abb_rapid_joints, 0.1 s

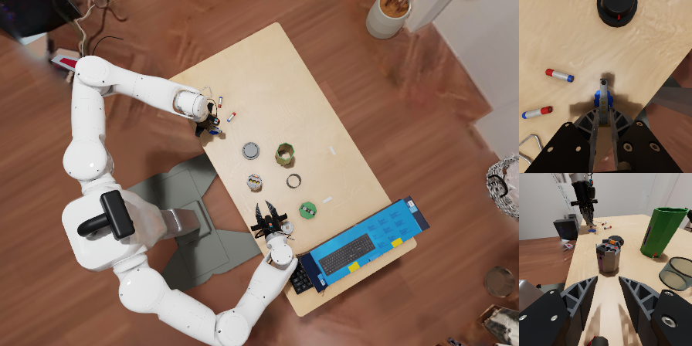R joints -24 -34 -12 -77 56 -15 49, 423 -119 69, 7 86 -51, 100 -9 0, 36. L joints 13 -18 15 -105 -61 55 -17, 365 281 45, 10 -13 -99, -73 -68 1, 13. Camera 388 -162 1407, 6 12 -99, 90 -43 0
T_ROB_R: MoveAbsJ [-23.5,-34.1,-11.9,-76.9,55.9,-15.3,48.7], vmax, fine, tool0;
T_ROB_R: g_MoveTo 35.8;
T_ROB_L: MoveAbsJ [12.6,-18.4,14.6,-105.1,-60.8,54.5,-17.2], vmax, fine, tool0;
T_ROB_L: g_MoveTo 12.5;

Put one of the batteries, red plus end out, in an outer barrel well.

T_ROB_R: g_MoveTo 34.5;
T_ROB_L: MoveAbsJ [13.9,-24.7,11.8,-103.0,-80.9,59.4,1.5], vmax, fine, tool0;
T_ROB_L: g_MoveTo 0.0;
